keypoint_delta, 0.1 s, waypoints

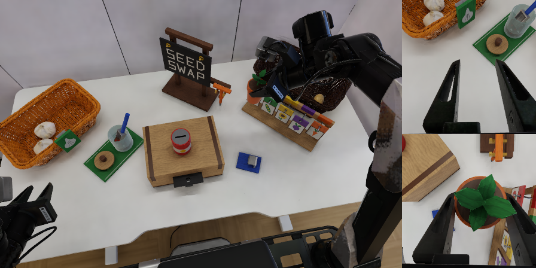R 144 509 402, -58 76 30, 46 0 89, 50. L -354 543 147, -14 53 83, 98 -1 17, 39. Camera 757, 0 89 46, 100 0 0

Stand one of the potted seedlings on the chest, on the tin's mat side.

R438496478515500525471499452 L500500500504500500495499499
